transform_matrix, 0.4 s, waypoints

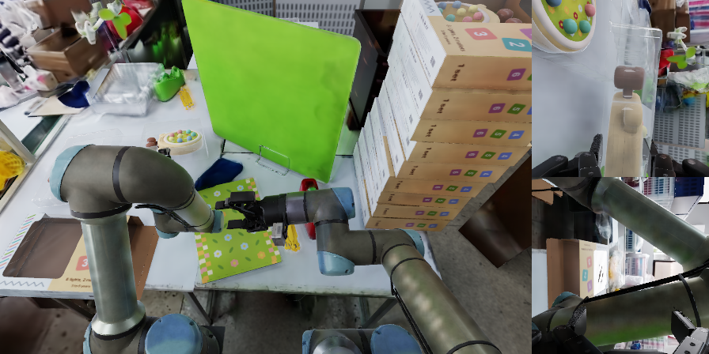R 267 161 341, -1 98 -22, 0 22 98, 88. L 636 444 152, 91 24 -35, 34 8 94, 43. Camera -131 14 997, 62 5 -78, 5 -100 -2
right matrix: -1.000 0.000 -0.006 0.267 -0.006 0.220 0.975 0.161 0.001 0.975 -0.220 0.341; gripper: 0.088
left matrix: -0.256 0.339 0.905 0.636 0.967 0.081 0.243 0.444 0.009 0.937 -0.349 0.152; gripper: 0.043

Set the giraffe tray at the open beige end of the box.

right matrix: -1.000 -0.002 -0.006 0.267 -0.006 0.219 0.976 0.161 0.000 0.976 -0.219 0.341
left matrix: -0.266 0.334 0.904 0.598 0.964 0.094 0.249 0.455 -0.001 0.938 -0.347 0.231; gripper: 0.006
